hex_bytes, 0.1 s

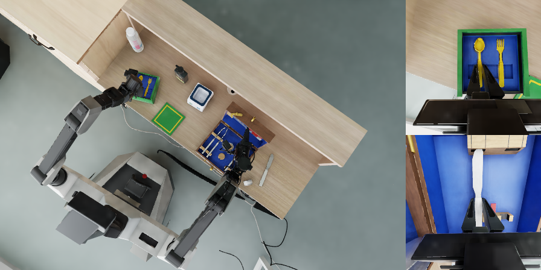R 206 1347 184, 20 4 98, 4 -100 4, 14. L -319 1441 412, 12 85 51, 97 1 -24, 9. Camera 1499, 0 99 12, 100 0 0

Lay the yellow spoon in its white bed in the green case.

81D80181580580B803FFF7F880180F800800800FFF
